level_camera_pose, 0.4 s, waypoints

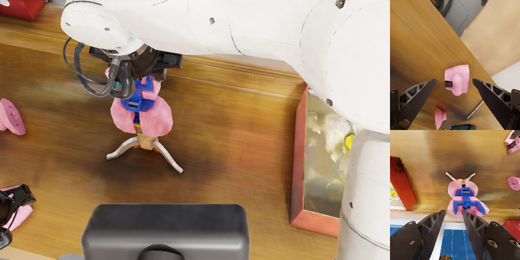R -89 524 411, 7 96 28, -98 2 19, 38. L -418 786 236, -15 97 22, -82 0 -57, 82. Camera 854, -1 87 49, 100 1 0
R478631353507596528402502519038 L396696309485597522418500443082

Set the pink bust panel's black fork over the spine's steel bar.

R478631353507596528402501519038 L393710311485597521418500443082
